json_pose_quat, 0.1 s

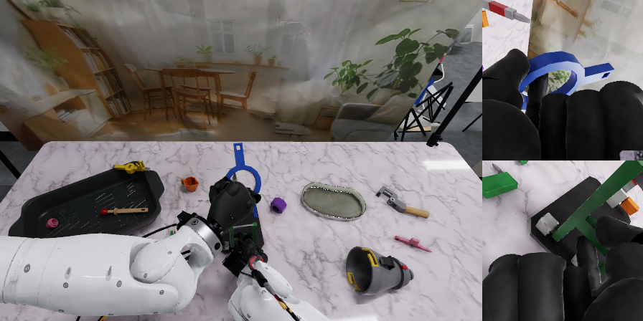R 417 -18 58, 97 23 1, -2 0 100, 12, tips -11 -137 183, 2 -158 189, -24 -135 99, -2 -129 88, 10 -129 84. L 452 4 199, 64 -1 -77, 60 -61 52, 10, tips -7 147 193, 3 156 181, -23 135 90, -9 132 79, 7 126 76. Camera 96 -11 705, 68 0 -73, 0 -100 1
{"right": {"position": [0.417, -0.018, 0.058], "rotation": [0.443, 0.433, 0.553, 0.557], "gripper": 0.012, "thumb": [-0.011, -0.137, 0.183], "index": [0.002, -0.158, 0.189], "middle": [-0.024, -0.135, 0.099], "ring": [-0.002, -0.129, 0.088], "little": [0.010, -0.129, 0.084]}, "left": {"position": [0.452, 0.004, 0.199], "rotation": [0.157, 0.844, 0.414, 0.303], "gripper": 0.010, "thumb": [-0.007, 0.147, 0.193], "index": [0.003, 0.156, 0.181], "middle": [-0.023, 0.135, 0.090], "ring": [-0.009, 0.132, 0.079], "little": [0.007, 0.126, 0.076]}}

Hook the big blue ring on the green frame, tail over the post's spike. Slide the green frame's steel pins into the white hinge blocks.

{"right": {"position": [0.417, -0.019, 0.057], "rotation": [0.451, 0.437, 0.551, 0.551], "gripper": 0.000, "index": [0.002, -0.159, 0.189]}, "left": {"rotation": [0.156, 0.844, 0.414, 0.304], "gripper": 0.000, "thumb": [-0.007, 0.148, 0.193], "index": [0.003, 0.157, 0.181]}}
